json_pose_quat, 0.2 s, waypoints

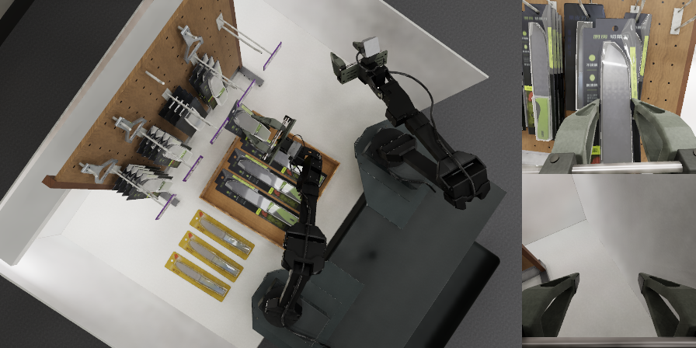R 288 -433 272, 75 -35 -56, -48 -87 -9, 68. L 382 -91 313, 97 10 24, 7 -99 11, 38. Camera 251 54 1436, 3 -4 -100, -82 -57 0
{"right": {"position": [0.288, -0.433, 0.272], "rotation": [0.077, 0.850, -0.239, 0.462], "gripper": 0.068}, "left": {"position": [0.382, -0.091, 0.313], "rotation": [0.005, 0.612, 0.065, 0.789], "gripper": 0.038}}

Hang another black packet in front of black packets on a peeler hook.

{"right": {"rotation": [0.076, 0.850, -0.239, 0.463], "gripper": 0.069}, "left": {"position": [0.379, -0.115, 0.320], "rotation": [0.012, 0.584, -0.004, 0.812], "gripper": 0.000}}
